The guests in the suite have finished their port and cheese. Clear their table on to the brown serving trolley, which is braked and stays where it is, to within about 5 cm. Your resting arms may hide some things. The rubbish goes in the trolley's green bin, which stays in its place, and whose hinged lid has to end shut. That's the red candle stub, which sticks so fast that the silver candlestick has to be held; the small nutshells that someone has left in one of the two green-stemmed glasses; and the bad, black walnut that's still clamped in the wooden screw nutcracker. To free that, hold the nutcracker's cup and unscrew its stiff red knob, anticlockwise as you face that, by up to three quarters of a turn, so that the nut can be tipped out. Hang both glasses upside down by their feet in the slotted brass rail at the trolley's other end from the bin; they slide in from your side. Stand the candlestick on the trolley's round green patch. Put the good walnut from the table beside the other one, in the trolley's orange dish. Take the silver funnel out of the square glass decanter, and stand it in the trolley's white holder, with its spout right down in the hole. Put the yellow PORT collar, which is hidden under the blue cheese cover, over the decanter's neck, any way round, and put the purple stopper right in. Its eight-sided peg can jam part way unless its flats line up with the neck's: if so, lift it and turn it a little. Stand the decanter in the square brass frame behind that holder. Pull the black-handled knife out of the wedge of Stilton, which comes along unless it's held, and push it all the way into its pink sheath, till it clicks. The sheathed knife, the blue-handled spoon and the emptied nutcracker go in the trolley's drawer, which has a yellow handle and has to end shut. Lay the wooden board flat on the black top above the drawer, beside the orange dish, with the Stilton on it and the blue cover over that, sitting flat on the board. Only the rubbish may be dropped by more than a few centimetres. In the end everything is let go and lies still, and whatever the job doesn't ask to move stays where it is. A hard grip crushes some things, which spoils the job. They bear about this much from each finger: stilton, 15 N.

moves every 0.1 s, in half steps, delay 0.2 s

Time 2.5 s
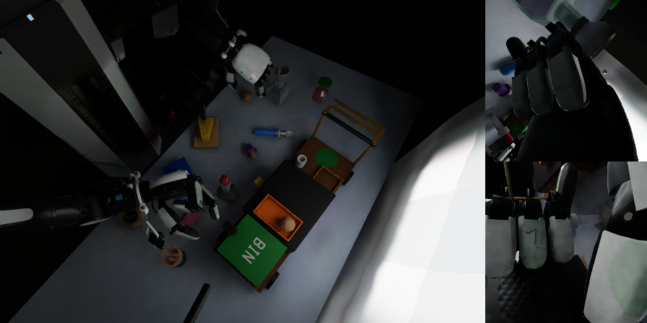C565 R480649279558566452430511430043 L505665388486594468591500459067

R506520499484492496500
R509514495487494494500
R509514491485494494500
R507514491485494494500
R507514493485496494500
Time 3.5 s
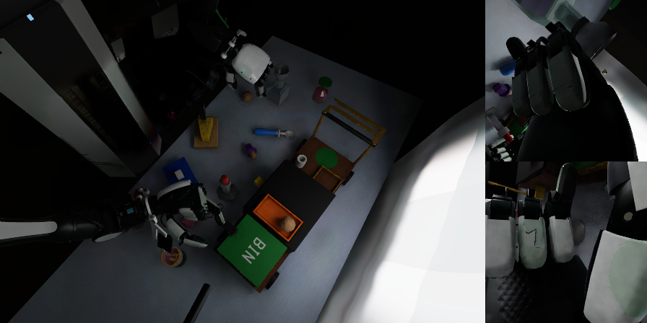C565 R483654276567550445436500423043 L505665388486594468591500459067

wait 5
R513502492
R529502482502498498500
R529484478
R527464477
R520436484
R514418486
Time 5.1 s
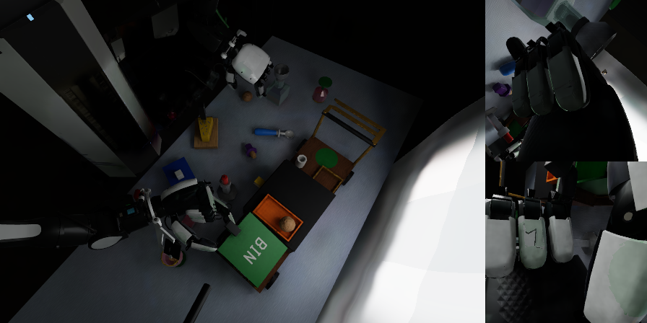C565 R490639272567553448438500421043 L505665388486594468591500459066

R545418449497504494500
R552428444497504494500
R554436438497504494500
R538458455497506496500
R536468454497506496500
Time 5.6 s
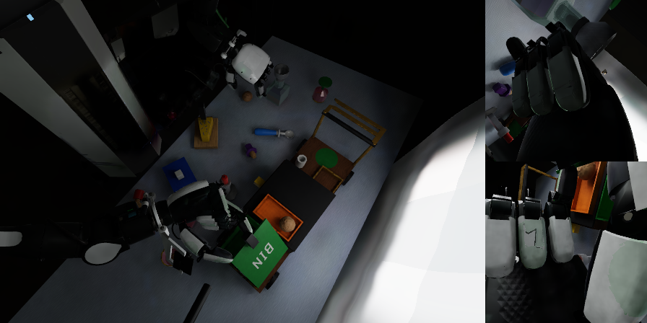C565 R500624264569552449440501420043 L505665388486594468591500459066

R537478462
R539476461
R526482473
R523486479
R523492481
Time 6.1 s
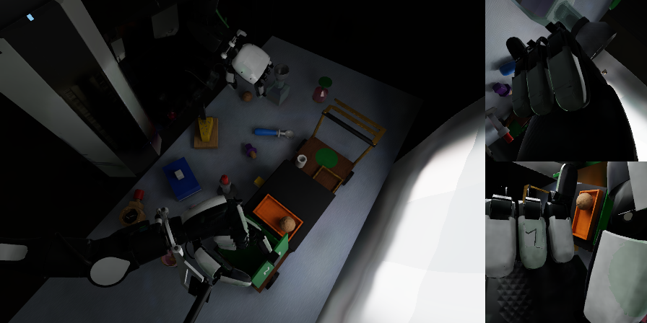C565 R507620255567551446438500422043 L505665388486594468591500459066

R523490481
R520490484
R516492486
R516492486
R514492486
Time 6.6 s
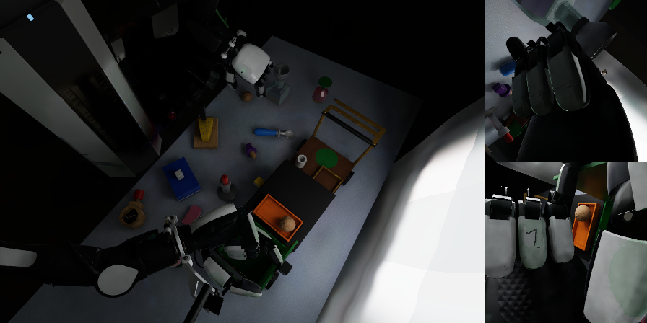C565 R511619252567550446438500422043 L505665388486594468591500459066

R516492486
R511492489
R507492495
R502494496
R502494498
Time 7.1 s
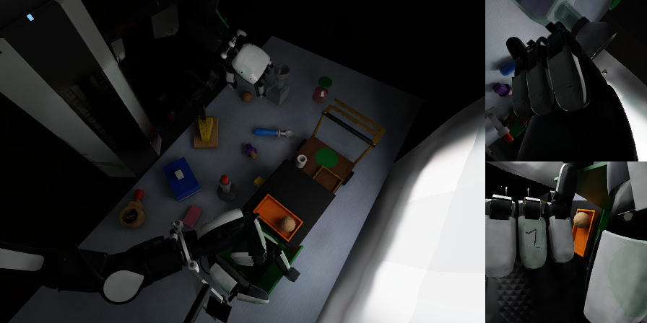C565 R513619250568550446438500422043 L505665388486594468591500459066

R502494498
R502494498
R500496498
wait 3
L500496502492500503500
L498492502483500508500
L503498506481502508500
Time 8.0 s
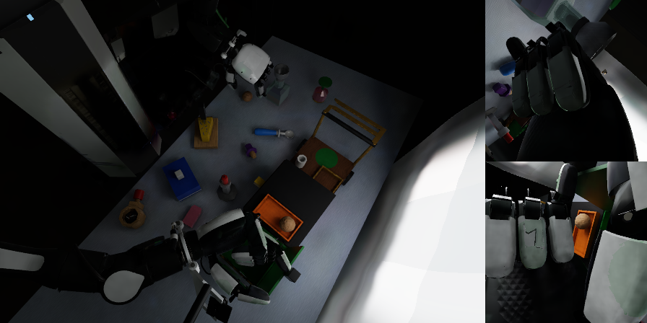C565 R514618250568550446438500422043 L505665388485592465592500460066

L511504507481502508500
L511504507492502503500
L505504509
hold
hold
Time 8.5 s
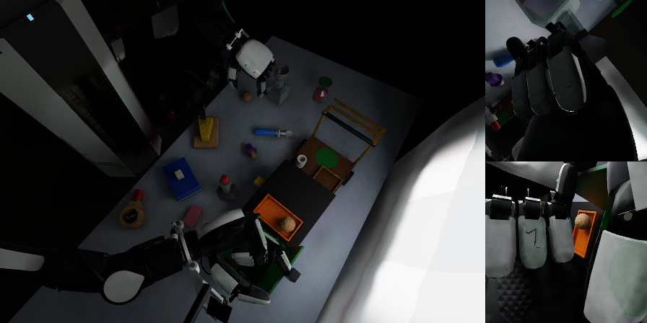C565 R514618250568550446438500422043 L506665389480586454592500460066

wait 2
L498516500
L498530500
L498534498
L497528496
L499522496
L498518498
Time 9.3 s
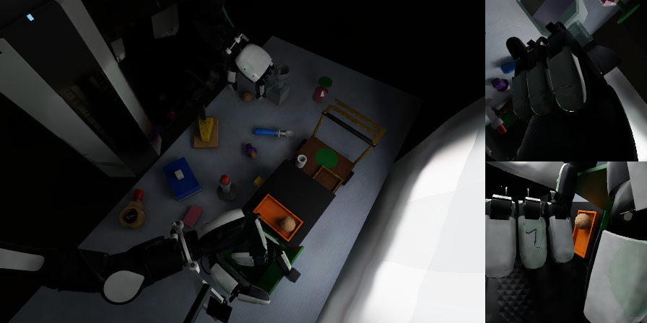C565 R514618250568550446438500422043 L505670389479587455591501459066

L500518498
L500518498
L501512496
L501510496
L502510496
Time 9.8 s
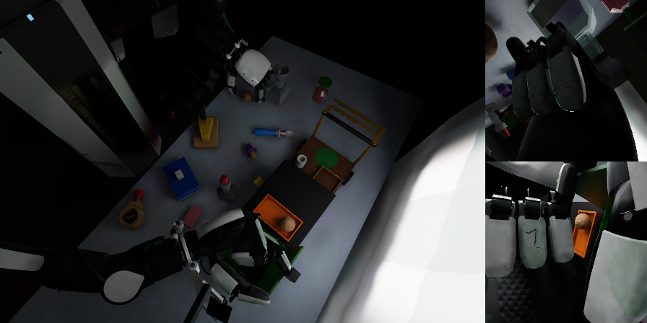C565 R514618250568550446438500422043 L505674389479587455591501459066

L502508498498500500460
L502504498498500500460
L502500498498500500460
L502500498500498500463
L502500498500500498473
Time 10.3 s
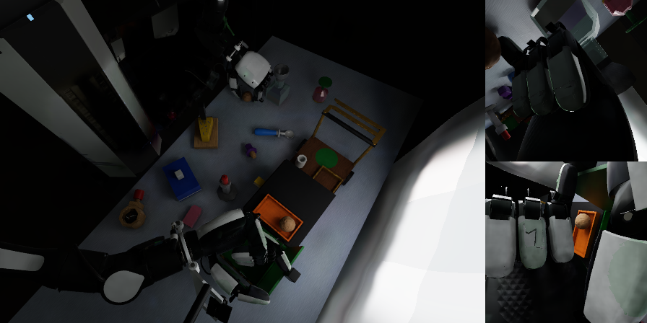C565 R514618250568550446438500422043 L505675389479586454591501459030

L500500498500500500473
L498500498500500500473
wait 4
L497466494498498498490
L496432487
L497436459499496494490
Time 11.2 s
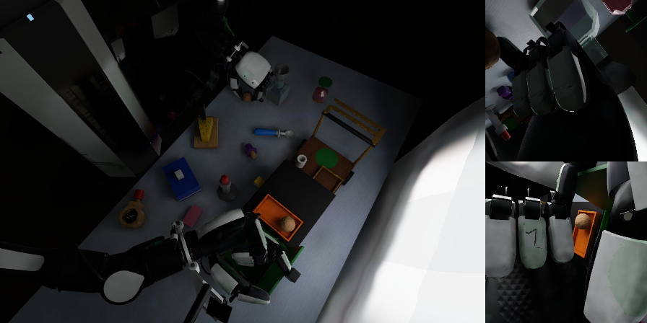C565 R514618250568550446438500422043 L504675389479586454592501460030

L504458436497494490490
L496476419493492493490
L492486418492492499490
L497490417490492501490
L499492417490494499490
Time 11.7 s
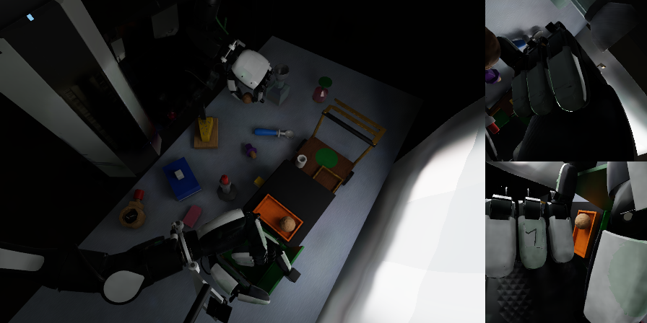C565 R514618250568550446438500422043 L505665375488587453593494464030

L497496447494496499490
L499496445494496501490
L508492439
L511488419494496499490
L503492444492496499490
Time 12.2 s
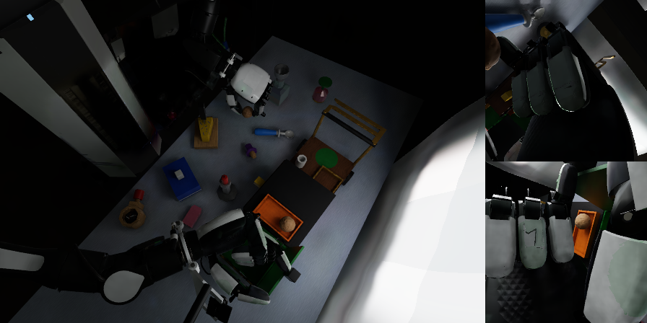C565 R514618250568550446438500422043 L506663361491586450595492468030

L501492446494496501490
L506488440
L511480419494496501490
L505488444494498501490
L505488448496496501490
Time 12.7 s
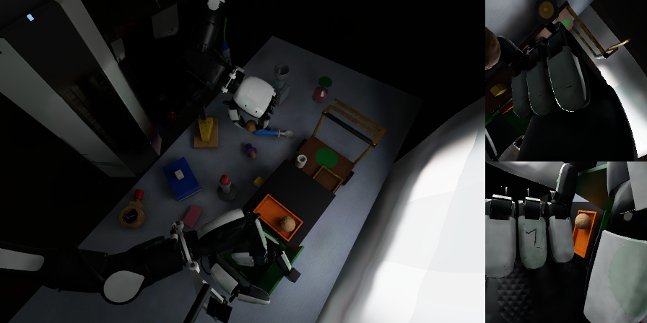C565 R514618250568550446438500422043 L508660346493585447595490471030

L508484440
L510476421496496501490
L505482444
L505484448
L507478442502496500490
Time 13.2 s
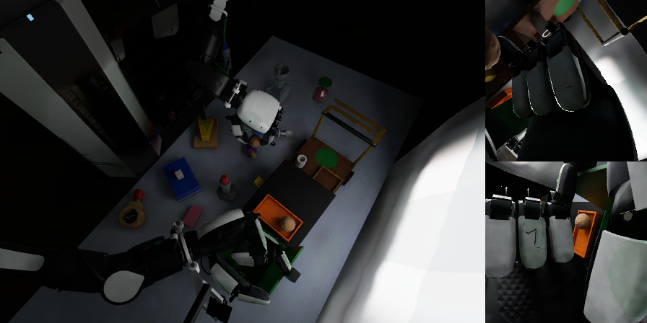C565 R514618250568550446438500422043 L510655332493583445596490474030

L510470425500494502490
L505478444
L503480446
L505478444502496502490
L511466427500494502490
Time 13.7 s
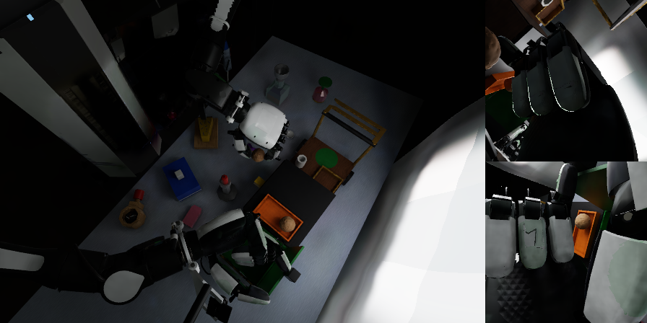C565 R514618250568550446438500422043 L511651322493584447597493476030

L505476446
L505478448498498502490
L505476444501496504490
L511464429499494504490
L505472446
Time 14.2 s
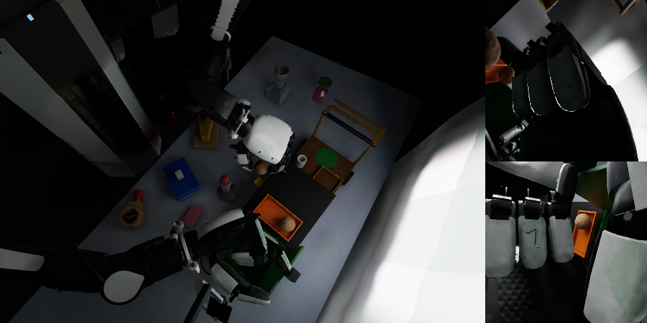C565 R514618250568550446438500422043 L514645310494585448598495480030

L503482446500498502490
L506488438505496505490
L511484429503494504490
L505486444
L502502456502498502490
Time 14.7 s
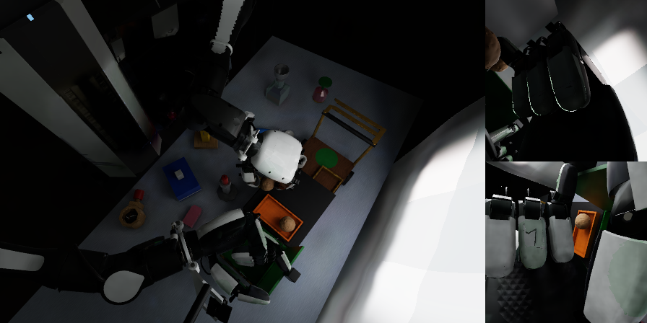C565 R514618250568550446438500422043 L516640296494586449598497483030

L503514462503498504490
L505514462503496504490
L501510476
L498516488
L498520498
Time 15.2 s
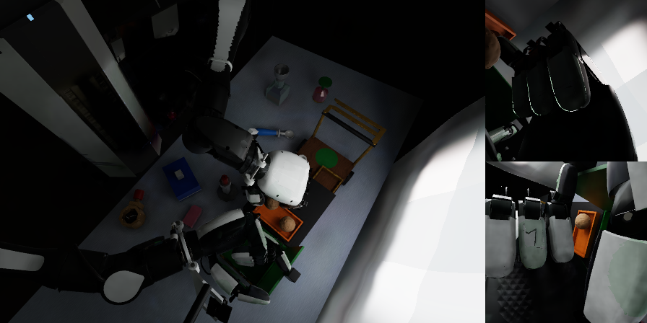C565 R514618250568550446438500422043 L517641287493586450599499485030

L500522500
L500522502
L500516500
L500516500
L500518500
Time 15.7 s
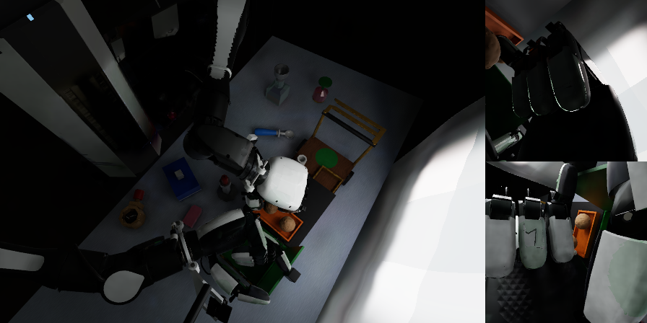C565 R514618250568550446438500422043 L517644287492586450599500485030

L500518502
L500512502
L500506500
hold
hold
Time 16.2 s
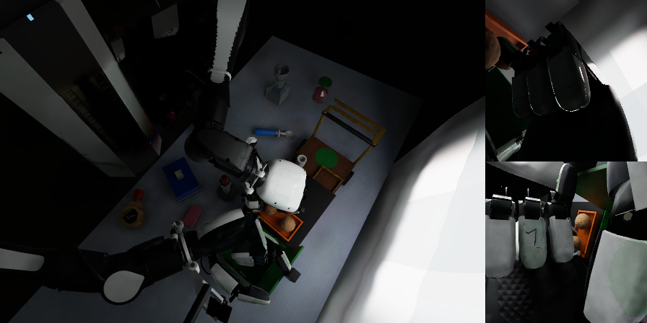C565 R514618250568550446438500422043 L517647287492586450599500485030

L500502500500500500523
L500502502500500500523
L500502500500500500520
L502502502500500500512
L502502502500500500508
L500502502500500500506
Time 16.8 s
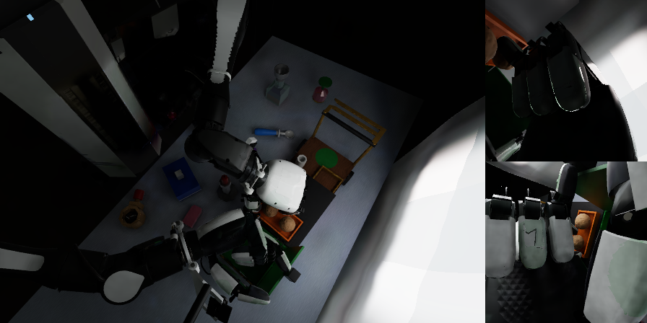C565 R514618250568550446438500422043 L517647286492586450599500485042

L500502500502500500505
L500502500500500500505
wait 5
L500470502
L500440502
L500430500
L506444501496510487500
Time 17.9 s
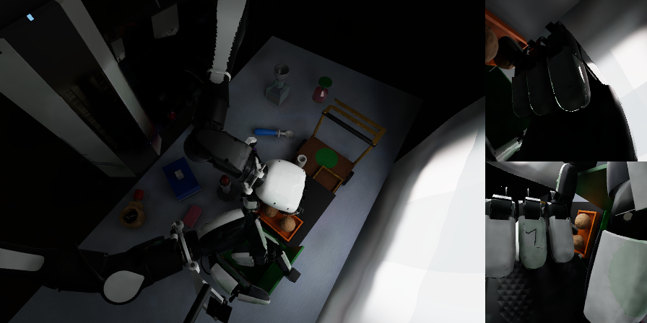C565 R514618250568550446438500422043 L515645287490587451599502483044

L503470510495520477500
L493490519496526471500
L489502525498528471500
L486506526498530471500
L489504525497530473500
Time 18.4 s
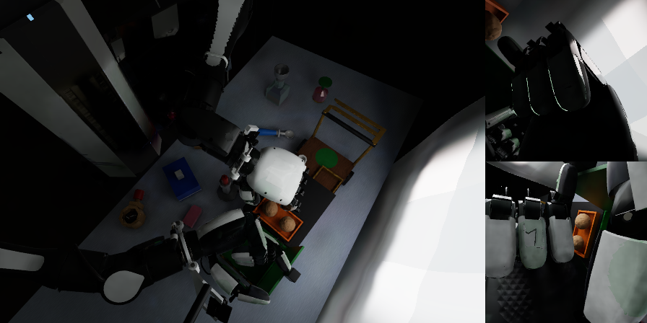C565 R514618250568550446438500422043 L515637288499585448593482469044

L488504527497528473505
L489504525498528471505
L485506524500528472505
L483506524499528474500
L485504524499530474500
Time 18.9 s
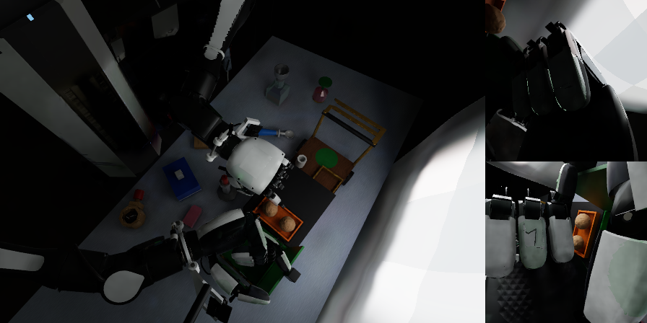C565 R514618250568550446438500422043 L512638292505583445576461448045

L487502525500530472500
L489502525500528472500
L487502525500528472500
R479496520 L487502523499526474500
R457494539502500502500 L491500521501524476500
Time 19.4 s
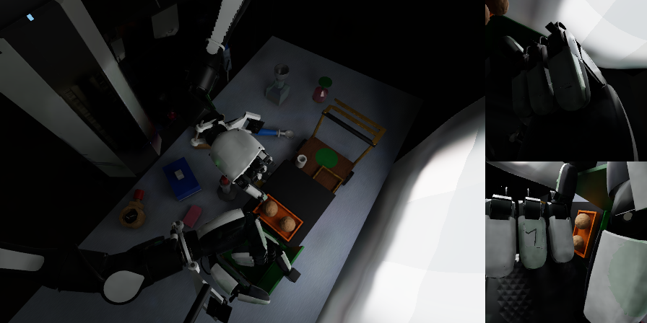C565 R514618250568550446438500422043 L507639297509580441548445432045

R454496544 L496498516500518482500
R465508534517498510500 L496498516501520480500
R475520525530500518500 L492498517499524476500
R483520520532502520500 L490500519500528472505
R489516523532500518500 L491500519502528472505
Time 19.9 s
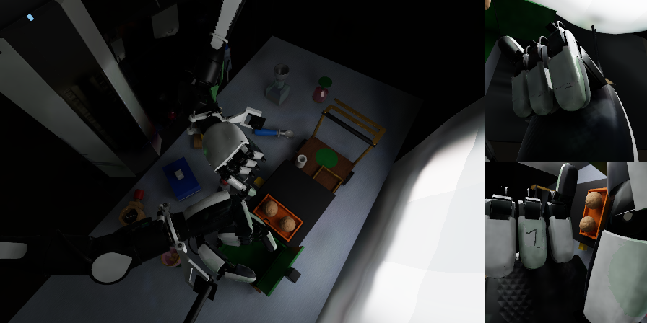C565 R507621259564561453438506422043 L503640300511578439522438425045

R492516527532500516500 L491500519502528472500
R494518529532500516500 L495498520500528472500
R494520531532500518500 L496500518500528472500
R494520531532500518500 L498500516500528470500
R494520533532500518500 L498500516500528470500
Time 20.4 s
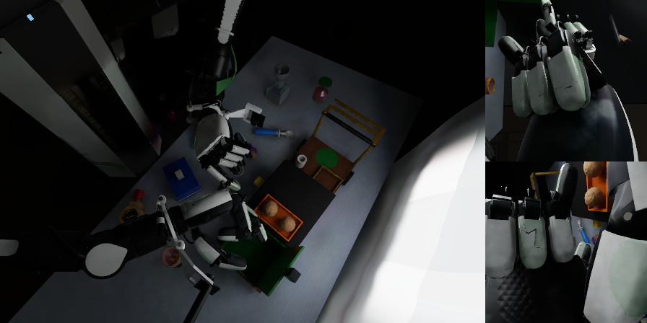C565 R504627264551582474435517426043 L497641304510576436488437423046

R494520533532502520500 L498500516500528470500
R494518533532502520500 L498502514500526472500
R495516538532500520500 L496502512500528472500
R495516538532500520500 L494502511500528472500
R495514538530502520500 L496500512498528471500
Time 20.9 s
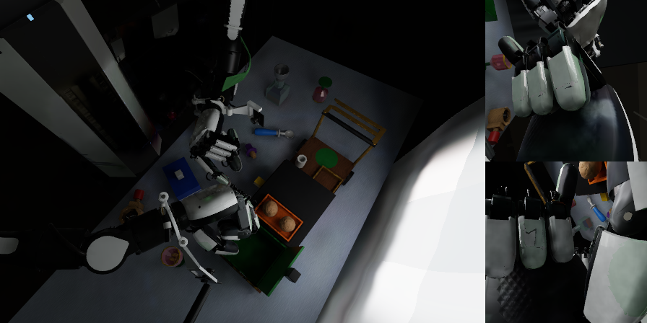C565 R501633272533595500429525434043 L493643307510575434455444430046

R495512536530502520500 L496502512498528471500
R495512540530502520500 L497502510498528471500
R495512540529502522500 L497504510498530471500
R493512539529500522500 L497502510498530471500
R493510539529500522500 L499504508498530471500
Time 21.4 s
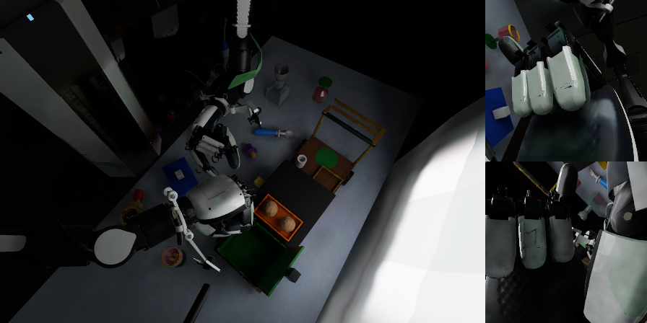C565 R498638281513595527421527444043 L490645311508573432427458446046

R493510539529502524500 L499504506498528471500
R493508541529502524500 L502506502498528471500
R495506542529502524500 L502510502497530473500
R493506541529502524500 L506512499497530473500
R493506541527502524500 L504514497498528471500
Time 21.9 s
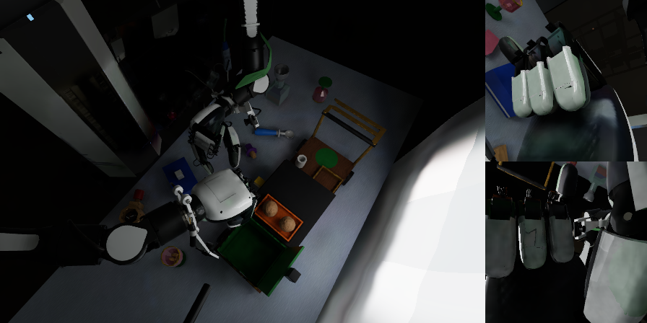C565 R495640290494585552414522454043 L489650314508573432408479467046

R492506543527502526500 L503514490498528471500
R493504541525500525500 L502516488497528473500
R498502528514500516500 L502506486496518483500
R499502524512500514500 L502496488497508496500
R497500526516502516500 L499492492
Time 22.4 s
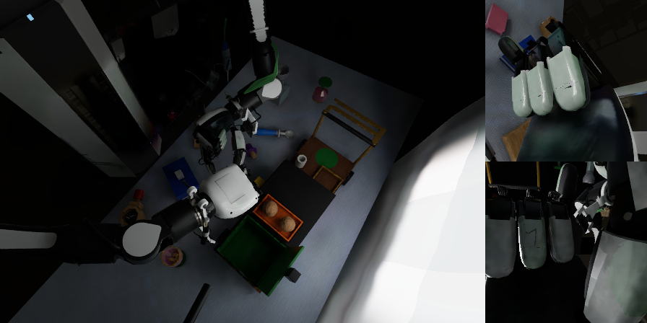C565 R492642299479569569409513460043 L490655315509572431401501488046

R495502524514500516500 L497490494
R498502518509498509500 L497492494
R498504516507500509500 L497492494
R496506516509502511500 L497494496
R496508516510502513500 L498496498
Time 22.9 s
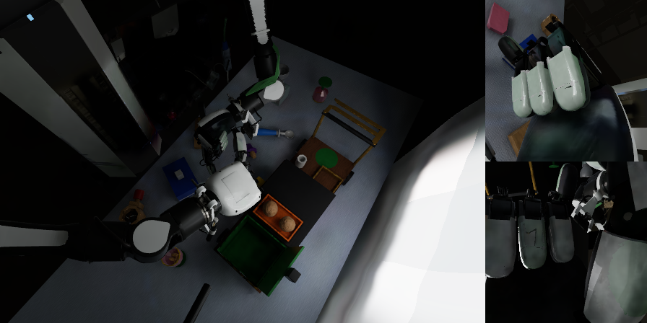C565 R491642303473559576407507463043 L490655314508572431401500489046

R496508516510500513500
R496510516508500513500
R498506512505500507500
R499504506
R498504502
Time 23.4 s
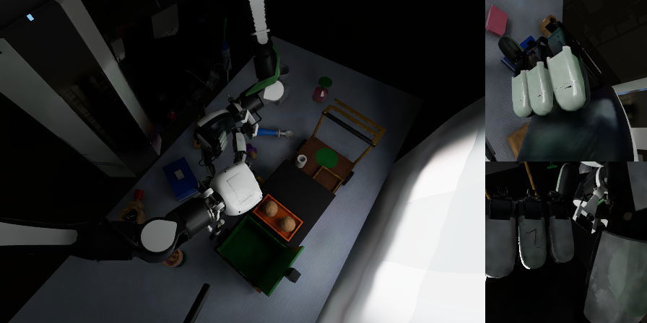C565 R490643306470550581406500465043 L490654314507571430401500489046

R498504502
hold
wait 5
R499516504 L500510488
R499528504 L501518478
R497534506 L499522476
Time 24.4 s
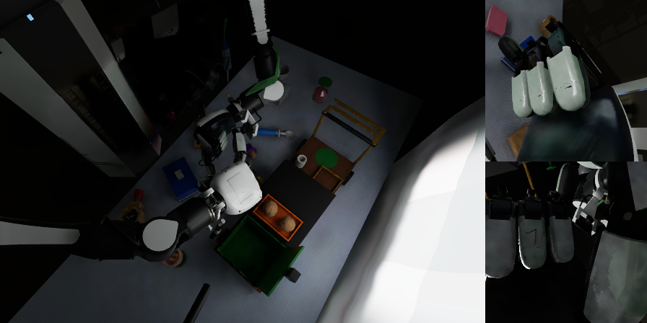C565 R490643306470550581407501464043 L490654313507571430401499490046

R496528503 L498518482
R498522504 L498516484
R500518502 L500514486
R500518502 L500514486
R500518502 L500514488
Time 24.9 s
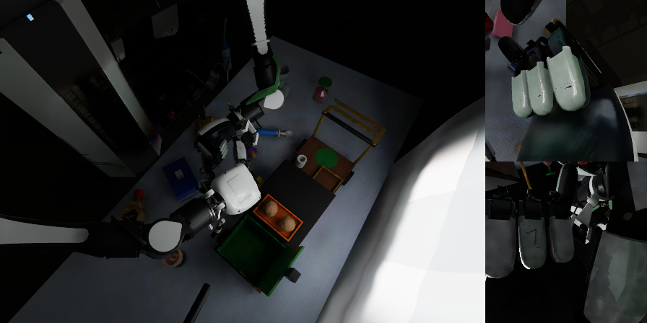C565 R490649307469550581407501464043 L490658309507571430401500489046

R498512502 L501510490
R498512502 L499508492
R500512502 L499508492
R500508502498500500460 L499506494500500500460
R500504500498500500460 L501504496498500500460
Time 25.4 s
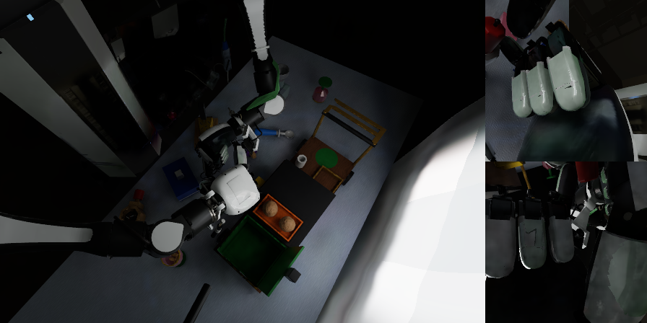C565 R489652308469550581407501464043 L490660306507571430401500489046

R500500500498500500474 L500502500500500500463
R500500498500500500489 L500502502500500500474
R502500496500500500489 L500502500500500500474
R502500498500500500489 L500502500500500500474
hold
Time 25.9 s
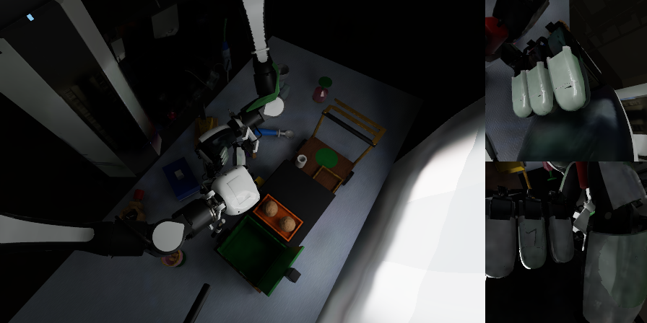C565 R489653308469550581407500464015 L490660306507570429401500490029

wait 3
R500486500
R500472500
R500464498
R502456500
R504448501
R504450499
R502468496
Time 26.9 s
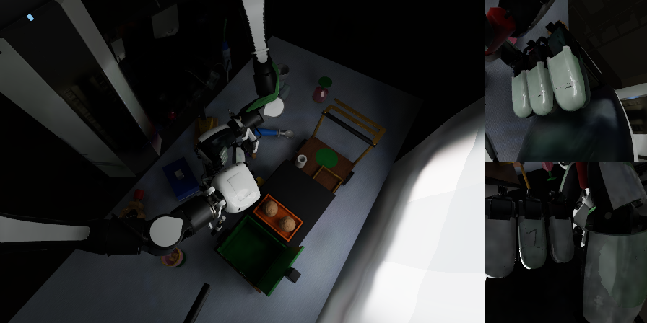C565 R489647308468550581407499464015 L490660306507570429400500490029

R503484494
R501494494
R499496494
R499496496
R499496496
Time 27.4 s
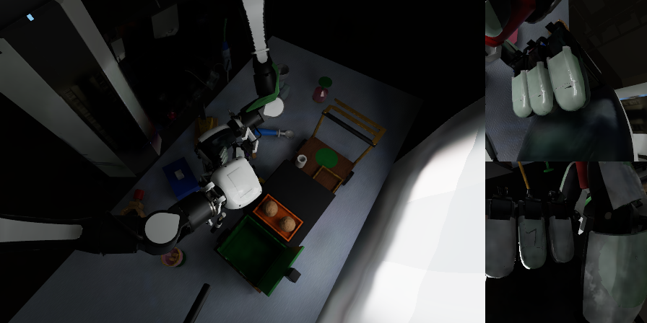C565 R490644308468550580407500463015 L490660306507570429400500490029

R501498496
hold
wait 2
R484504482501512496490 L500470500
R468508464503524490490 L500440500
R457514456503526494490 L500430500
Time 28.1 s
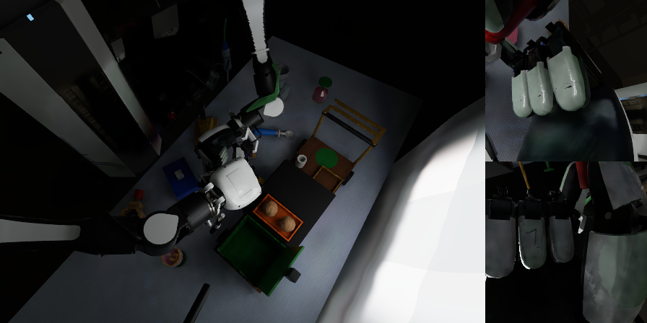C565 R490642308471550581406503465015 L489660306507571430401500490029

R458518450500528498490 L512448530504490499490
R468510451497530496490 L519472559512482498490
R471514460496526499490 L518476563512482498490
R480502467500528500490 L533478555513476496490
R490496468502530498490 L546476546515468496490
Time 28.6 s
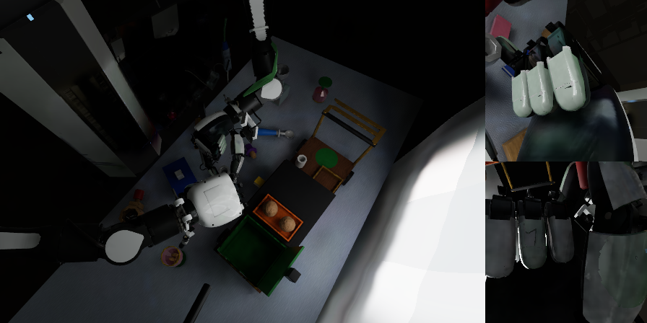C565 R485643299495551586401511488015 L491650313513575436402501482029

R496494471502530498490 L556470535515462494490
R502496470500530500490 L559464524511462493490
R508496471502528502490 L559460514507462493490
R513496475503524504490 L557460511507460495490
R519496474503522504490 L557460511507460495490
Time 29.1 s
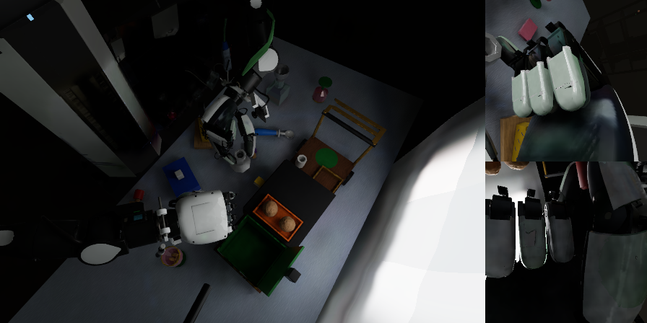C565 R486641291518550585402515513015 L503646320532582452411507454029

R524494473503522504490 L555458513505460493490
R528490473504522502490 L555460513503460492490
R530490474504520502490 L554462517503460494490
R532492474506518503490 L554464519503462494490
R534494472506518503490 L554464519503462494490
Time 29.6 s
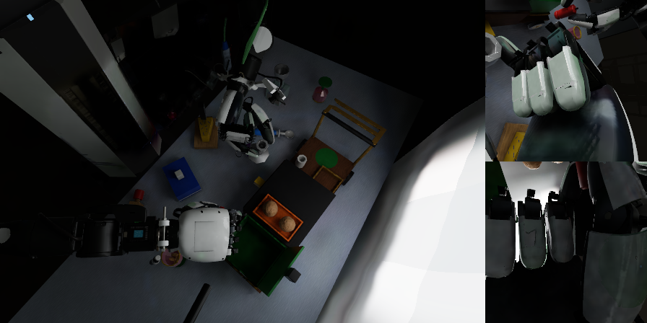C565 R491640283533550580406511532015 L516638323548583470432513427029

R534494470504518502490 L554466517501460492490
R534494472505516505490 L555470515499460492490
R534496472505516505490 L555480513501460494490
R534496472505516505490 L556486507501460494490
R532504474505516507490 L555492499501462492490
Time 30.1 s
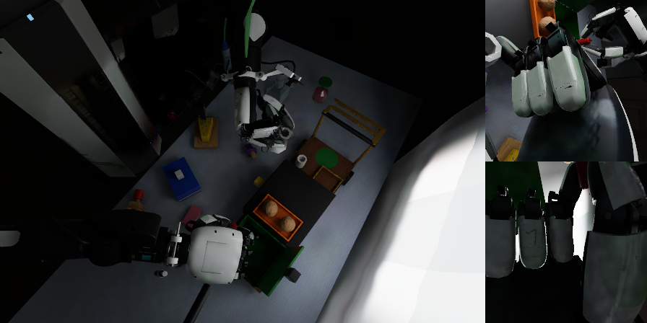C565 R497639273543550575412506547015 L529632328557582491462516409029

R529508478507518507490 L550498490501462496490
R521506491505510505490 L548502486501462496490
R512502502 L548502486501462496490
R507500507 L546502486499462494490
R503500506 L544502486499462494490
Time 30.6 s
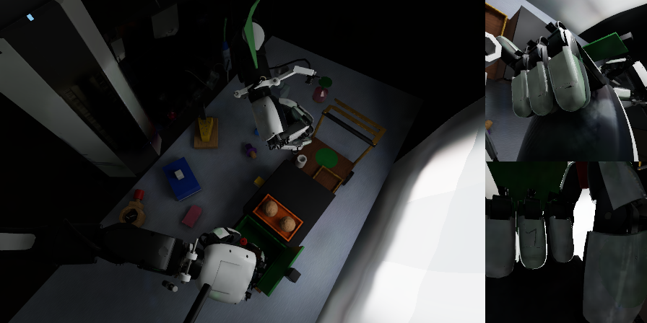C565 R502640268549551571417500556015 L542632329559580512496518402029

R501500504 L542502483499464492490
R501500504 L541504483499462492490
L540504487499462492490
L536502487497462492490
L534500488497462490490
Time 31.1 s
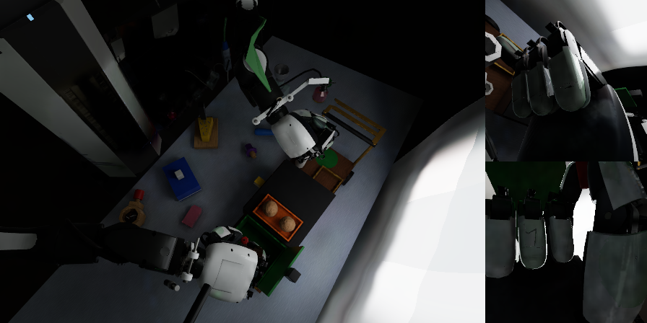C565 R502640269548550572417500556015 L552634328554578531530517406029

L534500490497462490490
L530502490497462490490
L527502491497462490490
L521500493497462490490
L519500494495462489490
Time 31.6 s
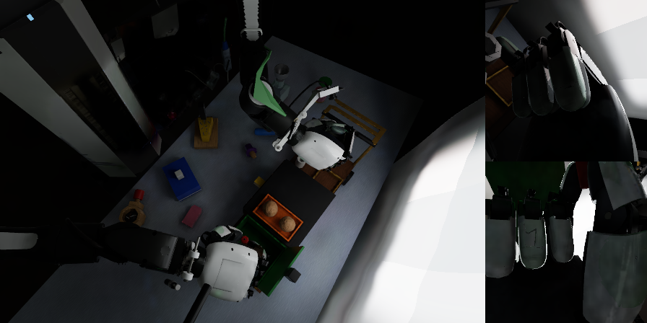C565 R502640269548550572417500556015 L560636329546576546560512421029

L511502493498462488490
L507504495498462488490
L499508496500464484490
L494512499504468482490
L494526497506482489490
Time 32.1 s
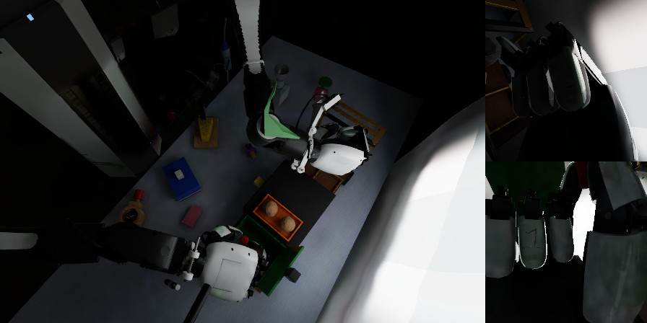C565 R502640269548550572417500556015 L563637329535574557583503445029

L495540495503494494490
L499536494
L501526496
L500520498
L502514496
